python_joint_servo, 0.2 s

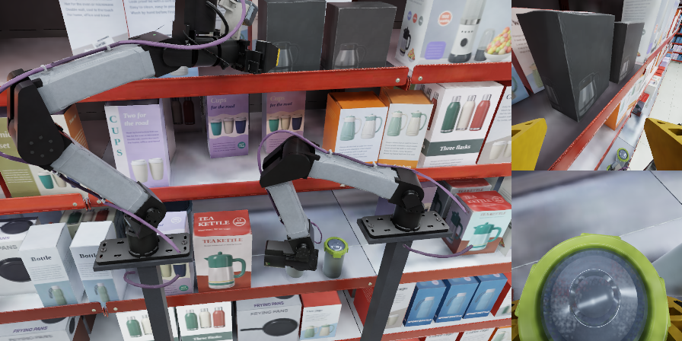R joints 76 166 54 23 49 93, 182 -105 -256, 73 -18 -66, -28 -96 -6, 61. L joints -60 55 63 -18 -8 -1, 188 31 386, 61 -77 -16, -78 -62 0, 92. Camera -638 152 607, 83 -12 -54, -14 -99 1
right.servo_j([1.318, 2.900, 0.948, 0.397, 0.854, 1.622])
right.gripper.move(0.061)
left.servo_j([-1.052, 0.958, 1.107, -0.314, -0.148, -0.021])
left.gripper.move(0.092)

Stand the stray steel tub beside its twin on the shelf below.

right.servo_j([1.307, 2.944, 0.928, 0.378, 0.839, 1.616])
right.gripper.move(0.020)
left.gripper.move(0.093)
